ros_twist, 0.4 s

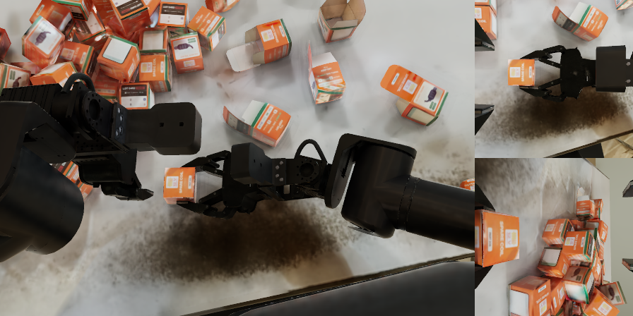R 357 86 25, 21 90 -39, 97 -23 -1, 47. L 358 131 171, -6 -24 -97, -97 23 1, 57. Camera 164 41 828, 27 -6 -96, -20 -98 0

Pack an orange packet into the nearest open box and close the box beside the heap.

right_twist: {linear: {x: 0.000, y: 0.001, z: -0.008}, angular: {x: 0.00, y: 0.00, z: 0.00}}
right_gripper: {position: 0.004}
left_twist: {linear: {x: -0.003, y: 0.007, z: 0.016}, angular: {x: 0.00, y: 0.01, z: -0.01}}
left_gripper: {position: 0.060}
